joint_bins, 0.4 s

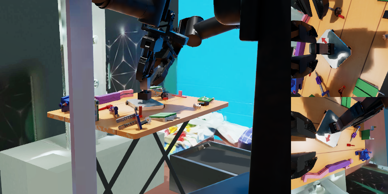R joints -49 -24 56 -51 -7 -7 70, 487 -62 72, -13 70 -70, 98 18 0, 37. L joints -68 23 -100 -105 -41 30 -85, 406 26 108, 23 13 -97, -50 87 0, 30. Camera -696 858 311, 78 -60 -20, -61 -79 0

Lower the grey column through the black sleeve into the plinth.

128 128 128 128 128 128 128 118 129 127 126 130 128 128 130 0
